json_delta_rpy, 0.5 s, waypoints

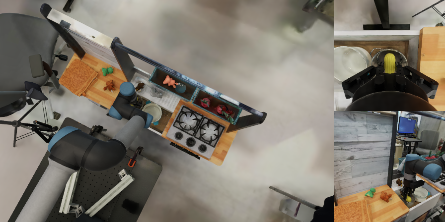R 684 173 131, -13 -2 -99, -3 100 -1, 30. Camera 595 -127 1615, 10 6 -99, 48 -88 0

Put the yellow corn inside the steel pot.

{"arm": {"position": {"x": -0.3, "y": -2.4, "z": -12.7}, "rotation": {"roll": 0.2, "pitch": 0.7, "yaw": -0.5}, "grip": 0.00}}
